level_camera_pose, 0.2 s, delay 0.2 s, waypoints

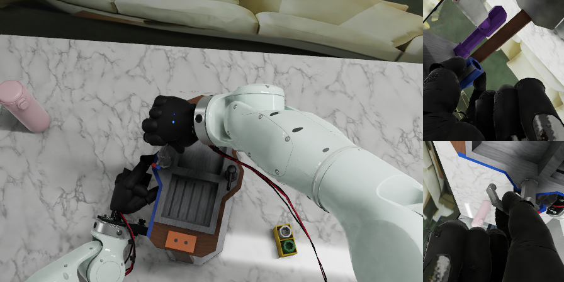R -84 799 293, -18 94 -29, 85 0 -53, 5, tips 25 -141 180, 15 -154 178, -10 -138 116, 10 -132 107, 20 -121 92. L -97 946 271, 94 -18 28, -28 3 96, 22, tips 0 137 191, 2 170 195, -10 135 108, 3 134 100, 19 124 93. Camera 1122, 0 94 34, 100 0 0
R479700323482594471585500447005t500500500i500500500m500500500r500500500l500500500 L476737318594482528472503596022t500500500i500500500m500500500r500500500l500500500

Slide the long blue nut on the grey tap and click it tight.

R479700323482594471585500447000 L475734318594481528472502596000
